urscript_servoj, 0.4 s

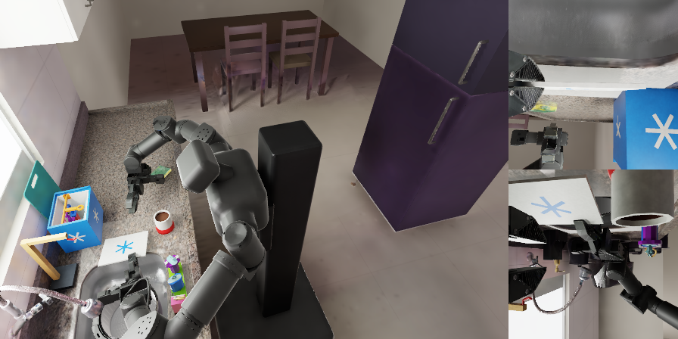R joints -63 -65 92 -62 75 -56 -80, 394 -270 130, 17 99 0, 0 0 100, 30. L joints 104 143 63 -93 150 14 -20, 405 -84 40, 14 -95 -29, 4 -28 96, 8. Camera 96 690 1164, -19 -70 -69, -96 26 0
servoj([-1.0927, -1.1338, 1.6007, -1.0780, 1.3028, -0.9757, -1.3949]) # right
rq_move(183) # right
servoj([1.8089, 2.5006, 1.0946, -1.6178, 2.6107, 0.2429, -0.3561]) # left
rq_move(237) # left

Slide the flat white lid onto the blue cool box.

rq_move(185) # right
servoj([1.7917, 2.4824, 1.1395, -1.5825, 2.5630, 0.3939, -0.5994]) # left
rq_move(255) # left
